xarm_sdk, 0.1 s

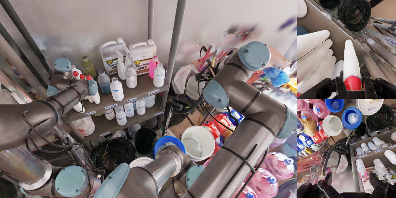R 371 -318 526, 48 1 -87, -2 100 0, 88. L 529 455 221, 16 30 -94, -88 47 0, 40. Camera -114 -35 1079, 57 -2 -82, -1 -100 2
right.set_servo_cartesian([371.4, -318.1, 525.6, 179.8, 29.0, -178.9])
right.set_gripper_position(850)
left.set_servo_cartesian([528.5, 455.1, 221.1, -179.7, 20.0, -117.7])
left.set_gripper_position(389)

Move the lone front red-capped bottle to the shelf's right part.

left.set_servo_cartesian([528.6, 455.2, 221.0, -179.8, 19.9, -117.7])
left.set_gripper_position(5)
